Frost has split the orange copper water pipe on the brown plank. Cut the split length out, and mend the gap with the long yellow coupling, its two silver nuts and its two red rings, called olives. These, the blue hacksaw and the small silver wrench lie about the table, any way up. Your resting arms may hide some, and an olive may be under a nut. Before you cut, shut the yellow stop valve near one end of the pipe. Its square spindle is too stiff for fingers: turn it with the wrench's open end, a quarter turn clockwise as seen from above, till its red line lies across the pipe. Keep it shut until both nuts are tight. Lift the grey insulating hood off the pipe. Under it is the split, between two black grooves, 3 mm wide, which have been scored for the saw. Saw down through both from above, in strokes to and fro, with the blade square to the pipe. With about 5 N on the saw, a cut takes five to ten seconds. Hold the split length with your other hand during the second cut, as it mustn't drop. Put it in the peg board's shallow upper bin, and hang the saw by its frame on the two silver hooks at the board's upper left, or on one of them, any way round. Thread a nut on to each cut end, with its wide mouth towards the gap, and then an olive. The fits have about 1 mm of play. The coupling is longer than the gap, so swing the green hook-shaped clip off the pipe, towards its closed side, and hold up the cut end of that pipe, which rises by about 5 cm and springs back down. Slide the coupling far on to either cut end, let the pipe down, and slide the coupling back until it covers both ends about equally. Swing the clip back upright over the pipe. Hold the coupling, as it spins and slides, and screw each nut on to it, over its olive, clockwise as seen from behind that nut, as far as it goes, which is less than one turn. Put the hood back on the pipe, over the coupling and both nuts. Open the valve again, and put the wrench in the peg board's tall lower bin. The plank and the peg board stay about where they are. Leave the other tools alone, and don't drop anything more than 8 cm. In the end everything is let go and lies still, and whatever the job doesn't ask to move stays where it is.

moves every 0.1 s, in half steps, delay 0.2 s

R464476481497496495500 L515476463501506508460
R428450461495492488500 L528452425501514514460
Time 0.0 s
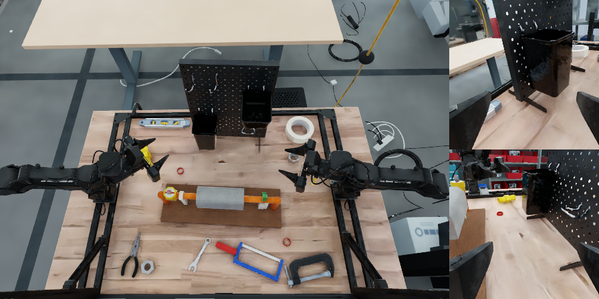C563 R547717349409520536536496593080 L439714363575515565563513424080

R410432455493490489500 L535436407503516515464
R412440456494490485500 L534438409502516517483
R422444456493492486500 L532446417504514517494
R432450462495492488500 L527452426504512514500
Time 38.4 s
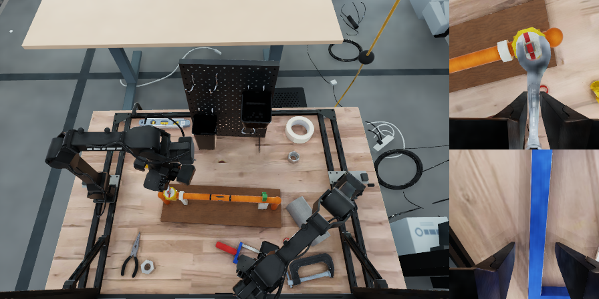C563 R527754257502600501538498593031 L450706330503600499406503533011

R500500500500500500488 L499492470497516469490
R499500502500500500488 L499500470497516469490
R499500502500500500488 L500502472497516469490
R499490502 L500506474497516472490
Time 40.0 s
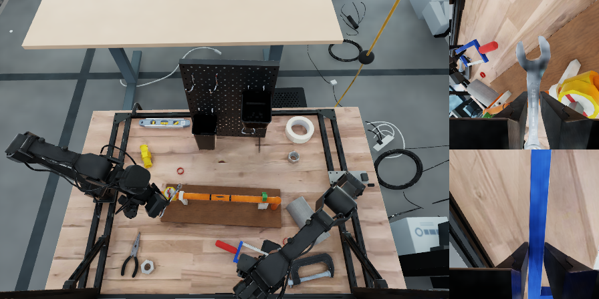C563 R527747257501600502539498592013 L450712309560579484448553567011

L496518476511512496490
L496518476510512498490
L499514476510512500490
L496518476512512505490
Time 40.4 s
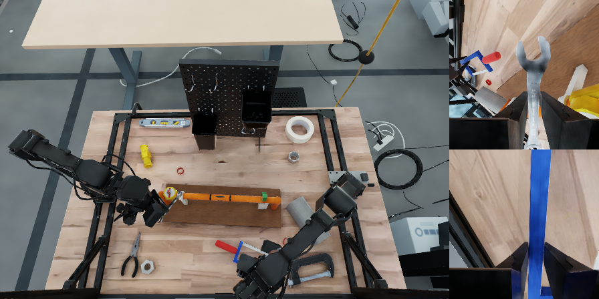C563 R527747257501600502539498592013 L449715304561578484455550574011

L496518476512512507490
L498516477512512507490
L499516476512512510490
L498518477513512513490
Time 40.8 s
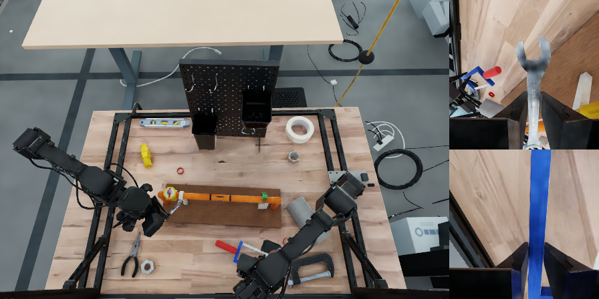C563 R527747257501600501539498592013 L448718299556581485460543581011

L498520477513512513490
L500520482513514516490
L498524480512514520490
L498522483513512521490
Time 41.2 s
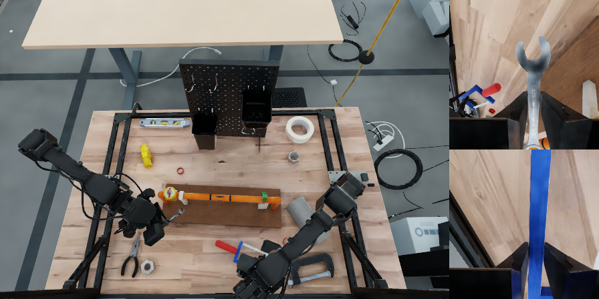C563 R527747257501600501539498592013 L448722295548587488464532588011

L500524484512514523490
L501526486512514523490
L500526487511514525490
L500526487511514527490
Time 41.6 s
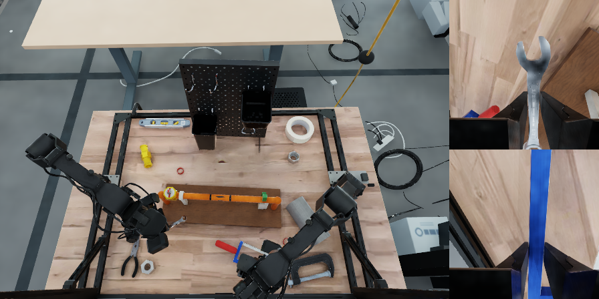C563 R527746257501600501539498592013 L448727292533594491469519593011

L502528491510514529490
L502528491510514529490
L504528493508510519490
L504528493504506511490
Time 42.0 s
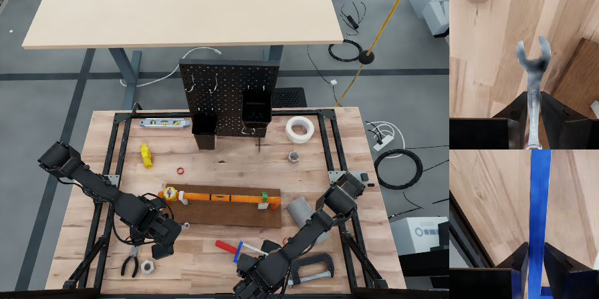C563 R527746257501600501539498592013 L448732289513599496475507597011

L504530493502504507490
L505528491501502506490
L504528493503502505490
L504528493503504505490
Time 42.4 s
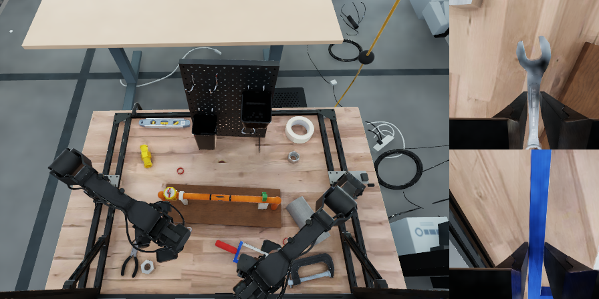C563 R527746257501600501539498592013 L448738288504600498479503598011

L505528494502504507490
L505526494501502506490
L506526492
L505526491
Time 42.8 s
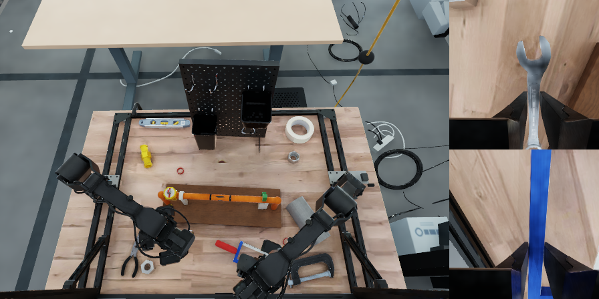C563 R527746257501600501539498592013 L449744287500600499481501598011

L504530495
L501530498
L500526500
L499524502
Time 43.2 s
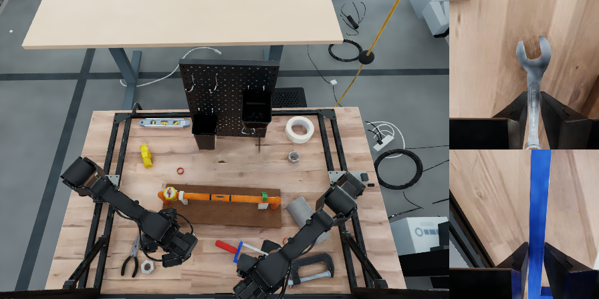C563 R527746257501600501539498592013 L450749285499600499482501598011

L502516501
L500510500
L498508499
L499508502
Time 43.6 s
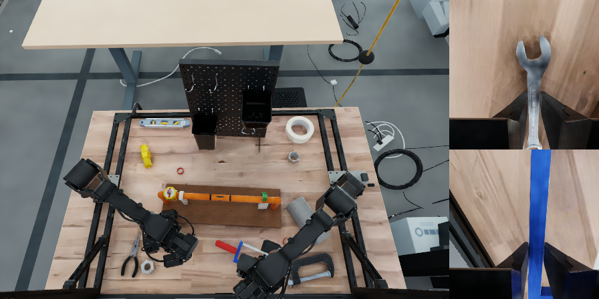C563 R527746257501600501539498592013 L450753285499600499481501598011

L499506502
hold
L500502500500500500522
L500502500502500501522
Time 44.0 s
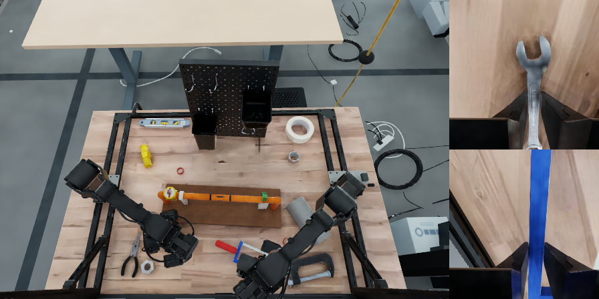C563 R527746257501600501539498592013 L450754285500600499481501598011

L499502502502500501518
hold
hold
hold
